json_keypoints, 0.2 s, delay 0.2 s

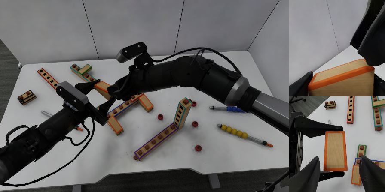R 296 70 298, 32 75 -58, 74 -58 -34, 46. L 306 112 263, 75 -63 -20, -66 -72 -22, 63. Camera -3 8 704, 54 -2 -84, -5 -100 -1
{"right": {"points": [258.1, -19.1, 368.1, 271.9, 89.7, 309.1, 321.0, 51.2, 286.7]}, "left": {"points": [216.0, 188.4, 287.1, 278.2, 82.7, 254.3, 333.3, 142.1, 272.6]}}

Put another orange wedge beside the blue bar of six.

{"right": {"points": [259.0, -16.3, 371.5, 273.3, 93.9, 315.3, 322.7, 55.9, 292.5]}, "left": {"points": [215.9, 188.4, 287.1, 291.9, 97.4, 258.9, 319.7, 127.4, 268.0]}}
